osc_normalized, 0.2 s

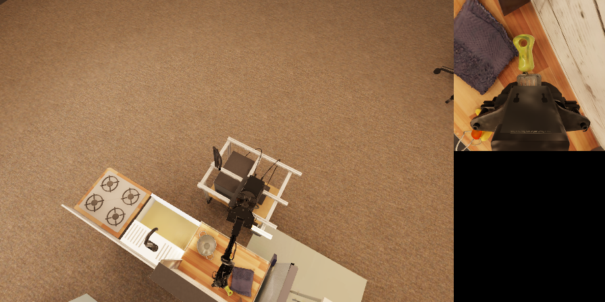R 372 70 53, 10 7 -99, 87 -49 5, 31. Camera 329 73 1335, -38 -22 -90, -49 87 0

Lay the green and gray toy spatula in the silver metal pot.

[0.010, -0.021, 0.144, 0.007, -0.024, -0.019, 0.20]
